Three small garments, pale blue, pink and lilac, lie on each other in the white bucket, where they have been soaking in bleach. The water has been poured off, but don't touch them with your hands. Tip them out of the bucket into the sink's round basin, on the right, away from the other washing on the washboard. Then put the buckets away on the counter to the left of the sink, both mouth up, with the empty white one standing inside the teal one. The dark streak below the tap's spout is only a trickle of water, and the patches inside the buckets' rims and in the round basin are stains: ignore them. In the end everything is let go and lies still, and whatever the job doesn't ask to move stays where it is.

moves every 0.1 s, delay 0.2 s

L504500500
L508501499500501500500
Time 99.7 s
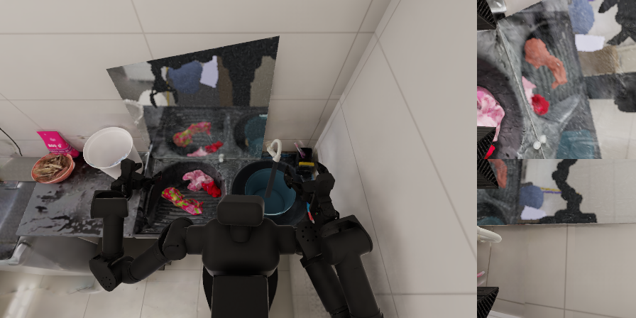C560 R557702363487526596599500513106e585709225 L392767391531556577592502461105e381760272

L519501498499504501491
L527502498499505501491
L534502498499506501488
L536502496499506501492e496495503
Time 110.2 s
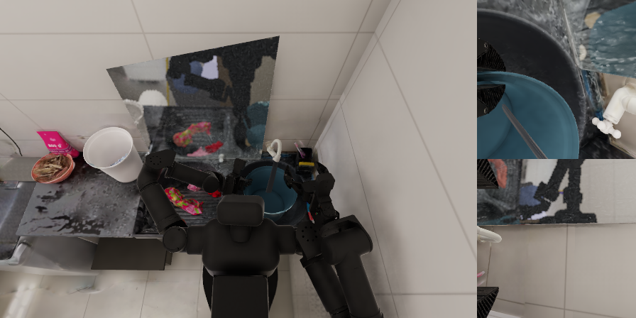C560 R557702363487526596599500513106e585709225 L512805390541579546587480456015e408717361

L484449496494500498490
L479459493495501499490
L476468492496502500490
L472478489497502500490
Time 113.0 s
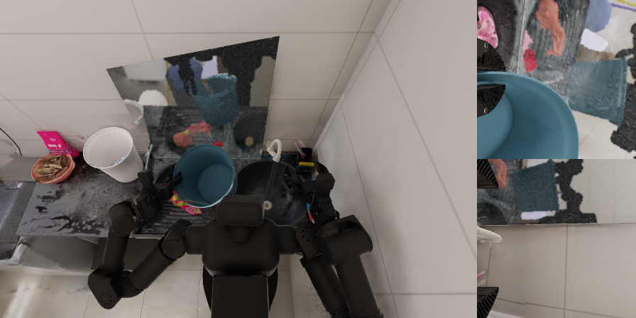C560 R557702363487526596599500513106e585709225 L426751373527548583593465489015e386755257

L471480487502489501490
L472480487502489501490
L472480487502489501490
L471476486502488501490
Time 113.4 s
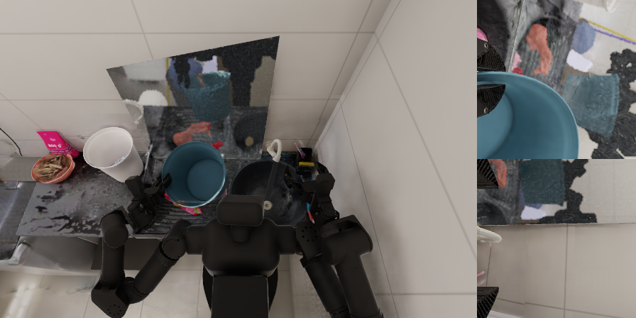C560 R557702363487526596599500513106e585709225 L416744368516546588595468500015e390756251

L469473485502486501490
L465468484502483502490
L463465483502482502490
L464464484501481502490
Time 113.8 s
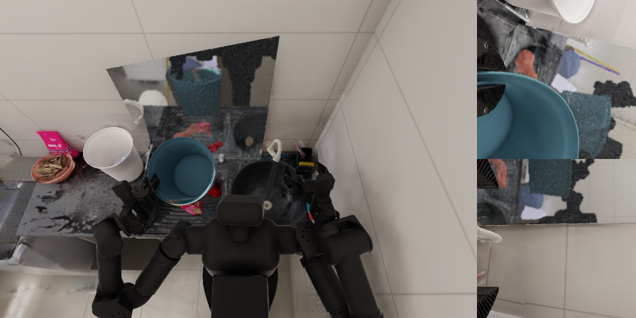C560 R557702363487526596599500513106e585709225 L404734363498543590594470516015e393752246

L466465486501480502490
L469466488500481503490e501463486
L470467489500481503490e502459487
L470470489499480503490
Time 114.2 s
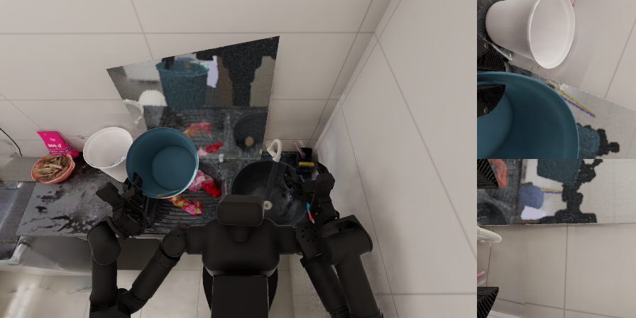C560 R557702363487526596599500513106e585709225 L390720356471541587587472541015e393742241

L471471490498481502490
L473475491498482501490
L472477491498481500490e511448492
L477484492497485499490e519449488
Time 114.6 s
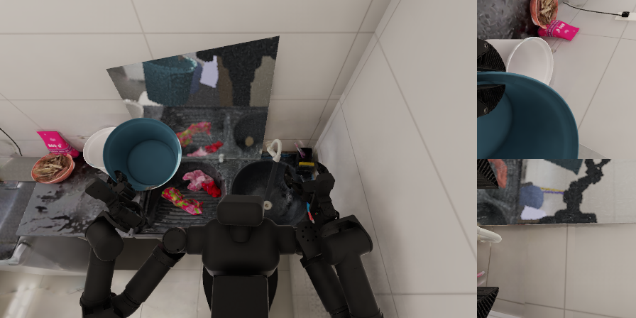C560 R557702363487526596599500513106e585709225 L377707352446540574572476565015e393727238

L480490492496488499490
L485494494497492498490
L487495494498493499490e515475494
L490496496499495499490e519476492
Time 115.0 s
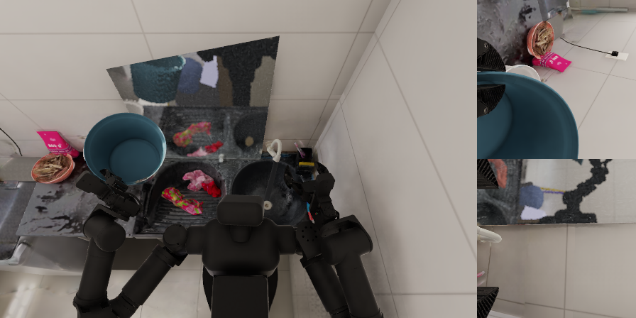C560 R557702363487526596599500513106e585709225 L369701349434543561558478578015e397711236

L491497495499495499490
L492498496499496499490
L492497496499496499490
L492497496499496499490e512485498
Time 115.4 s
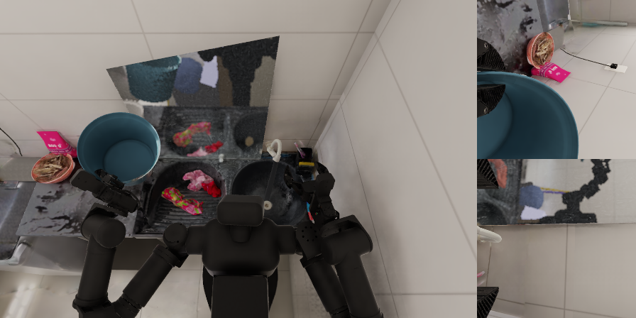C560 R557702363487526596599500513106e585709225 L366700347430544556553479582015e401704234

L492497497500496499490e514484497
L492498496499496499490
L495498498
L497498498
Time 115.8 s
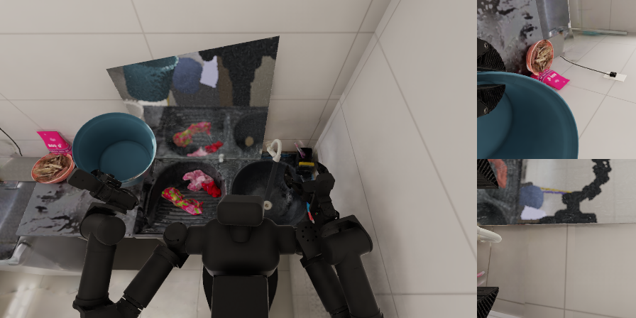C560 R557702363487526596599500513106e585709225 L363699346428546552548479585015e404700234

L498499498
L498500498
L498499499
L499499499
L499500499
hold
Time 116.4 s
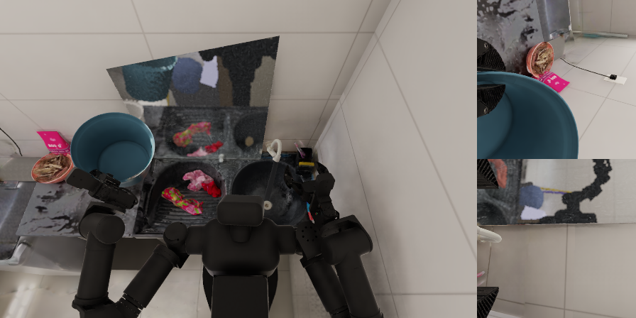C560 R557702363487526596599500513106e585709225 L362699346428546551547479586015e405698234

hold
L496500498
L492500496
L484500491
L477501486500500499490
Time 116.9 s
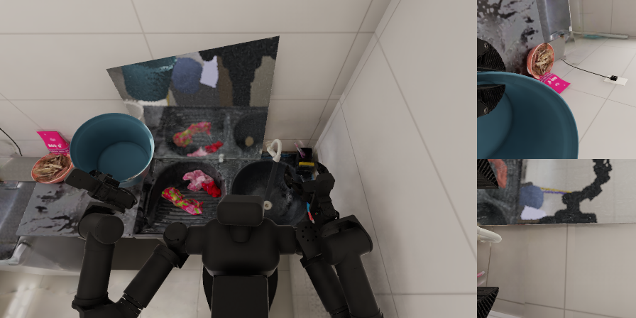C560 R557702363487526596599500513106e585709225 L361699345428547551547480586015e405699234

L472501483500499498490e506506494
L470500482500499497490e505505495
L470501480500499497490
L470501480500500497490
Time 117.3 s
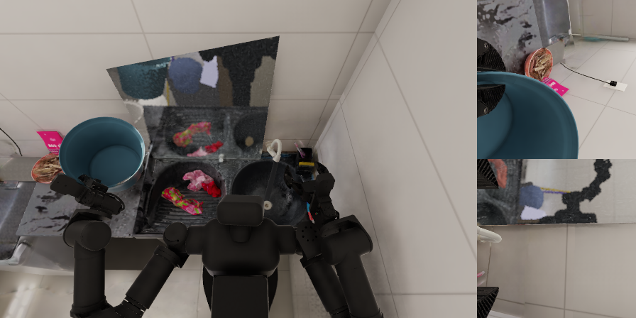C560 R557702363487526596599500513106e585709225 L352699340428548551547480586015e406701232

L470501480499500496490
L470501480499499496490
L471502481500499496490
L472504482500500496490
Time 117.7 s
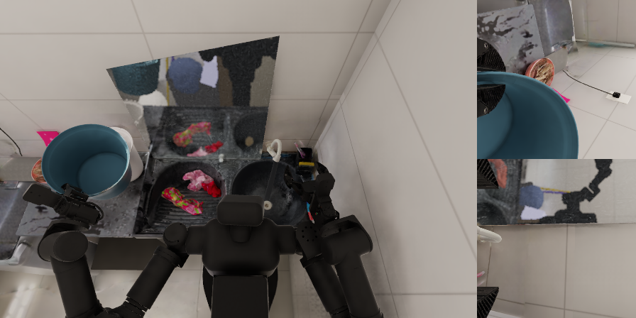C560 R557702363487526596599500513106e585709225 L340700331430552549546479586015e406703232

L471505482499500496490
L471506482499500496490
L472508483499500496490
L473510484499500496490e495494506
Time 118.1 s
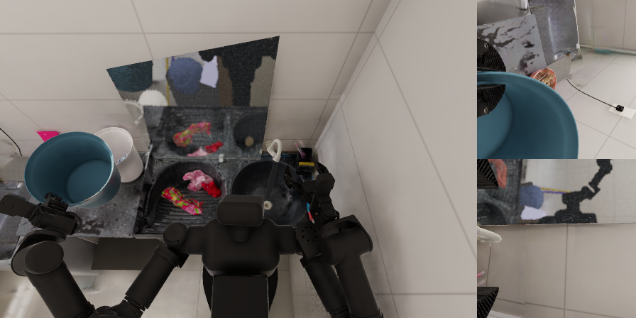C560 R557702363487526596599500513106e585709225 L327701323432556548544478587015e404703233

L473512485499500496490e494495506
L473514484499499497490
L473516487499499497490
L475518490499500497490
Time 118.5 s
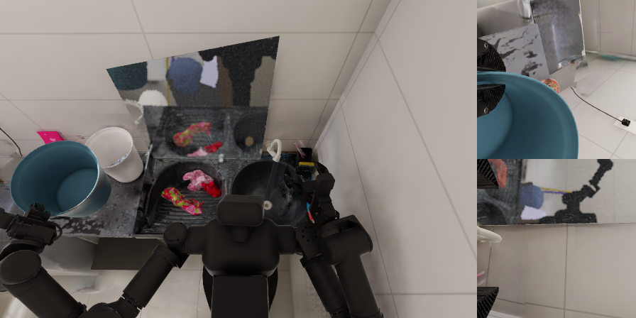C560 R557702363487526596599500513106e585709225 L316705315435560546542478588015e401702236

L475521492498500498490
L476523494498500498490
L478525498499500498490
L479525500499499499490
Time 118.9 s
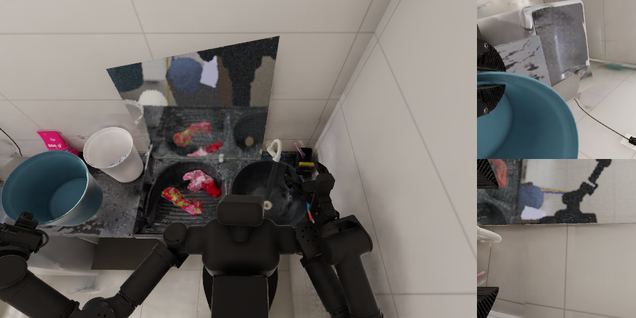C560 R557702363487526596599500513106e585709225 L304713310435563543540480589015e396705239

L480527502
L480527504500499499490
L481528505500499499490e491510506
L481528506500499499490
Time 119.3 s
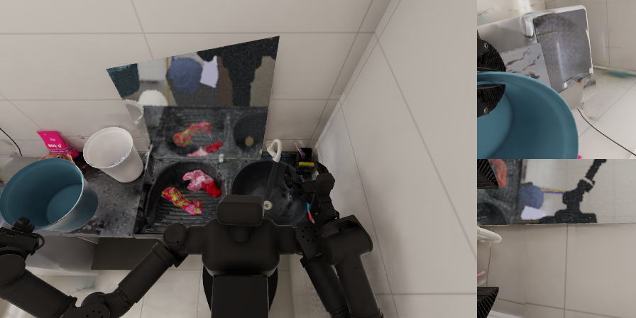C560 R557702363487526596599500513106e585709225 L294724308435565540538482591015e391710242

L482530506499498499490
L482530509499498500490
L483530511500499500490
L484529511500499499490
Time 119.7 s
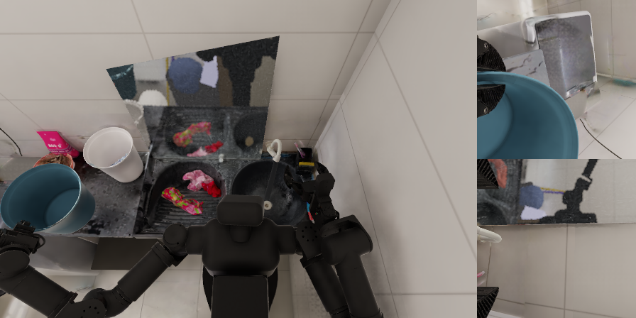C560 R557702363487526596599500513106e585709225 L286735308434566536534484592015e387714244

L485529511500498499490
L485530512500497500490
L486531513501497500490
L486531514500498499490
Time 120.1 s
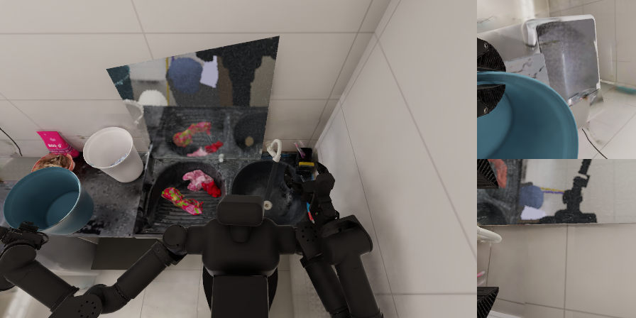C560 R557702363487526596599500513106e585709225 L278747311432566533531485594014e384719248

L487531514500498499490
L487531515501497499490
L490529515501497499490
L493525514501498499490
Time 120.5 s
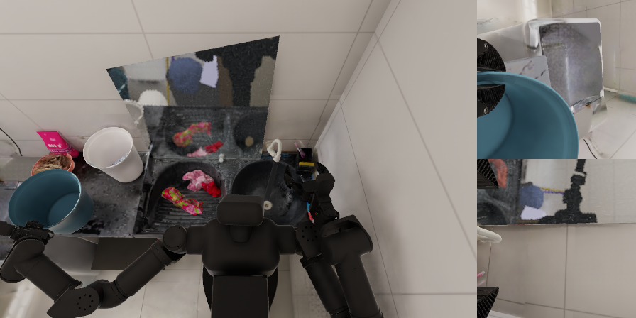C560 R557702363487526596599500513106e585709225 L271762315431567529525485596014e381725252

L496520513501499499490
L498510509
L500508508501500499490
L500509507502499499490
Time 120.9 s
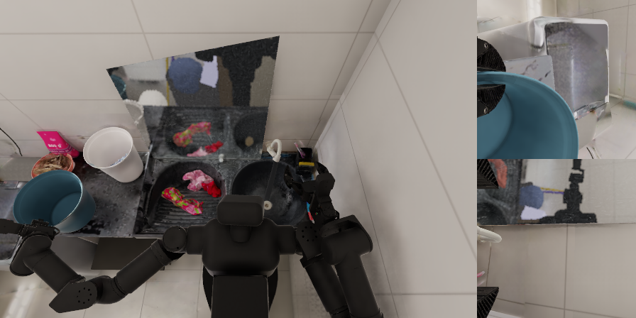C560 R557702363487526596599500513106e585709225 L269770317431567527522484596014e379728255

L500510508
L501508508
L501506508
L501503507
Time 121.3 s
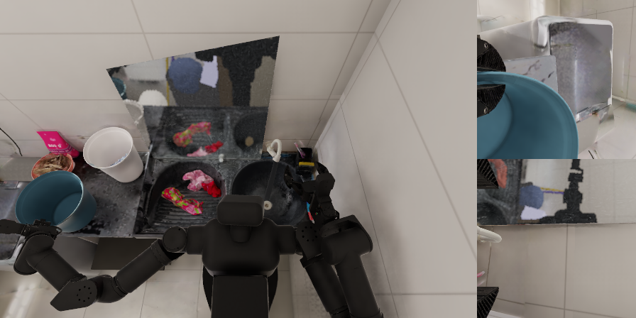C560 R557702363487526596599500513106e585709225 L268774318431568526520483597014e379729256

L501503507502501500490
L502505507
L502506506
L502505506501500499490
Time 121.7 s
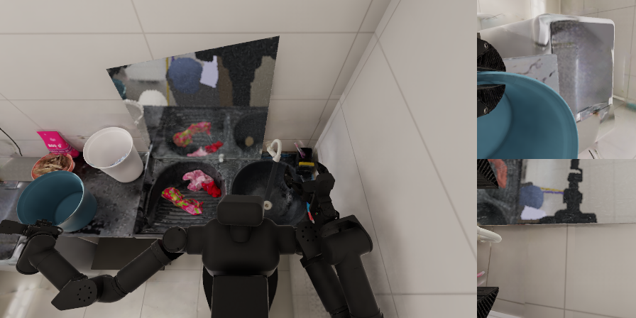C560 R557702363487526596599500513106e585709225 L268776319431568527520482596014e379730256

L503503506
L503502505
L503502505
L503502506
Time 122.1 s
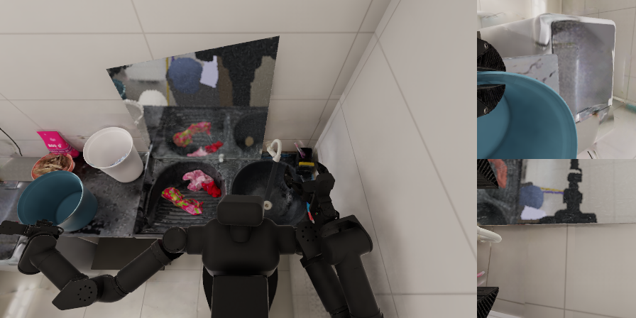C560 R557702363487526596599500513106e585709225 L268776319431567527519481596014e379731256

L503502505
L503502505
L502501503
L502501503
L502501502
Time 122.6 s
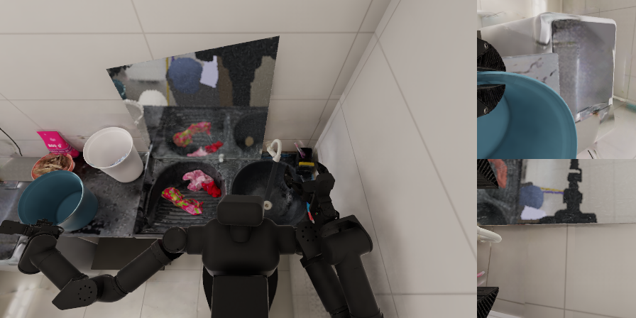C560 R557702363487526596599500513106e585709225 L268777320431567527519481596014e378731256

L502501502
L501501502
hold
hold
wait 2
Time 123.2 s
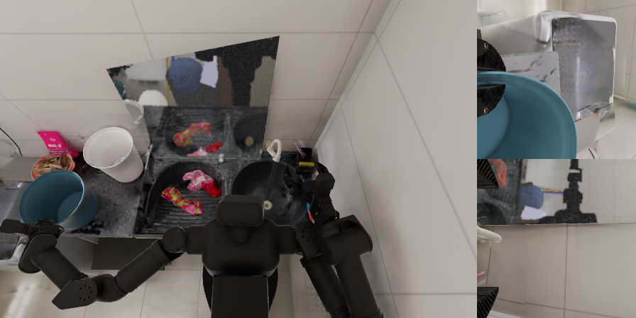C560 R557702363487526596599500513106e585709225 L268777320432567528519481596014e378731256

L501501499499500500531
L501501499499500500531
L499500498499500501526
L497498497500500501511
L498498498
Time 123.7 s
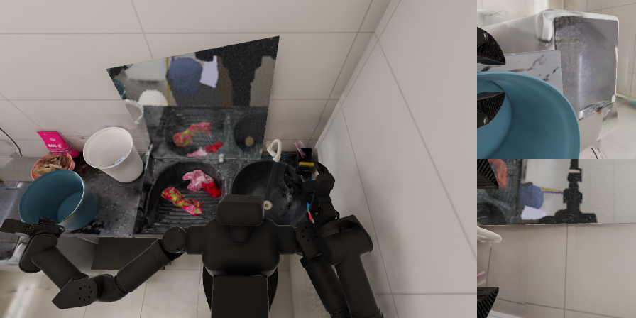C560 R557702363487526596599500513106e585709225 L269777321432568528520481596041e378731256

L498499497
L499499498
L499499498
L500495499500500500505
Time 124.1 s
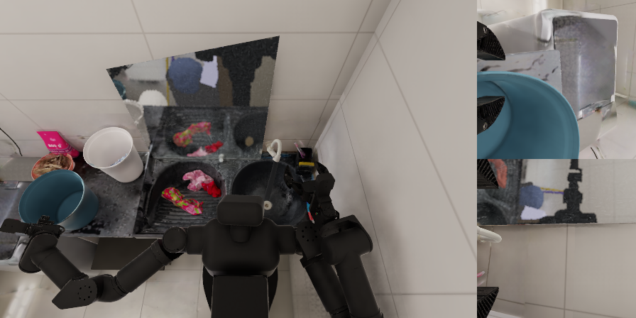C560 R557702363487526596599500513106e585709225 L269777321432568528520481596043e378731256

L501491499499500500505
L504482500498501499509
L506474502498503499507
L508469508499505500510
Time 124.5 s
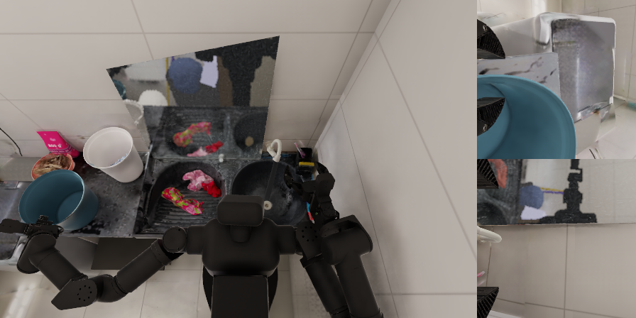C560 R557702363487526596599500513106e585709225 L269775320432568527520482596047e378730256

L511470510499505499507
L510478511500504499509
L506486509500503500506
L504494504
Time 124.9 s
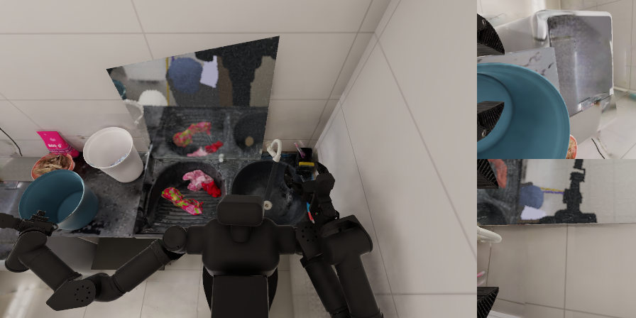C560 R557702363487526596599500513106e585709225 L273763322435570529525484595057e378725257

L503498504
L502500503
L501501503
L501501503
